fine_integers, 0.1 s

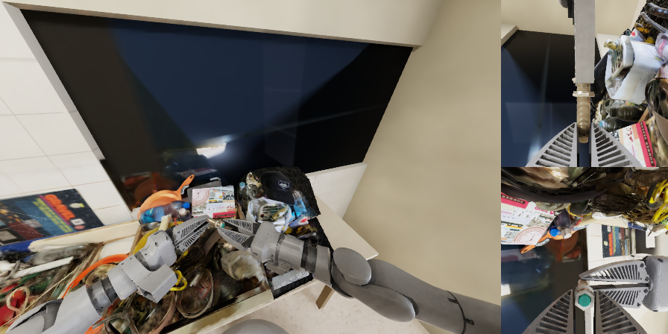R 352 109 315, 42 90 -8, -90 43 3, 23. L 378 178 310, 79 -60 -9, -11 -1 -99, 13. Base. Camera 51 24 711, 86 0 -50, 0 -100 0
35225,10927,31452,-9016,14684,8744,2334,37827,17763,31029,-9453,17398,-16520,1317,0,0,0

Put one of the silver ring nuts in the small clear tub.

35214,10885,31468,-9792,13994,7891,1792,37828,17765,31035,-9454,17404,-16512,0,-9,3,6
